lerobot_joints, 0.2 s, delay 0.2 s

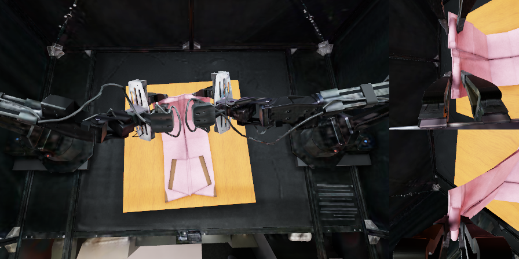R joints 6 -7 17 -49 44 12, 67 -9 280, 45 67 -59, -74 -8 -66, 12. L joints -13 -15 26 54 56 -23, 58 78 279, 56 -58 -59, -75 -6 -66, 12. Camera -200 5 840, 30 -1 -95, -2 -100 1
{"right_j1.pos": 5.9, "right_j2.pos": -7.2, "right_j3.pos": 17.3, "right_j4.pos": -48.7, "right_j5.pos": 44.0, "right_j6.pos": 12.1, "right_grip.pos": 22, "left_j1.pos": -12.8, "left_j2.pos": -14.6, "left_j3.pos": 25.9, "left_j4.pos": 54.0, "left_j5.pos": 56.3, "left_j6.pos": -23.4, "left_grip.pos": 21}

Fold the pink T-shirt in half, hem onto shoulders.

{"right_j1.pos": 18.9, "right_j2.pos": -4.8, "right_j3.pos": 16.9, "right_j4.pos": -63.1, "right_j5.pos": 55.8, "right_j6.pos": 22.7, "right_grip.pos": 0, "left_j1.pos": -26.0, "left_j2.pos": -7.7, "left_j3.pos": 21.0, "left_j4.pos": 62.9, "left_j5.pos": 70.6, "left_j6.pos": -30.1, "left_grip.pos": 0}
